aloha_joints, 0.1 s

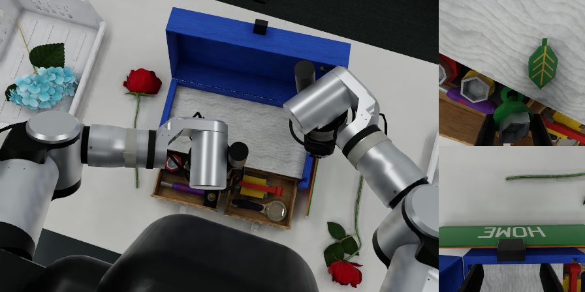R joints -82 -35 73 -62 -64 80 47, 435 -169 146, 2 -25 -97, -100 -8 0, 64. L joints -63 30 -69 -89 49 77 -20, 289 46 89, 0 0 -100, 57 -82 0, 39. Camera 168 -9 1071, 19 6 -98, 30 -95 0
[-1.107, 0.526, -1.213, -1.545, 0.847, 1.345, -0.342, 0.43, -1.433, -0.604, 1.275, -1.076, -1.116, 1.399, 0.821, 0.69]

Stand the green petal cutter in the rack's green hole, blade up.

[-1.102, 0.519, -1.217, -1.529, 0.844, 1.334, -0.337, 0.00, -1.433, -0.604, 1.275, -1.076, -1.116, 1.399, 0.821, 0.70]
